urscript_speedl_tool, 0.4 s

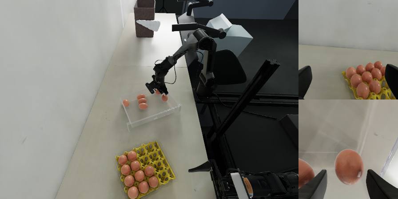R 73 684 701, 6 95 30, -53 -23 82, 50. L 149 512 83, -99 12 -3, -4 -5 100, 98. Camera 736, 0 75 67, 100 0 0

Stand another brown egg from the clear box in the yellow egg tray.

speedl(in_tool([-0.003, -0.011, 0.031, 0.03, -0.10, -0.03]), a=5) # right
rq_move(125) # right
speedl(in_tool([0.000, 0.000, 0.000, 0.00, 0.00, 0.00]), a=5) # left
rq_move(0) # left
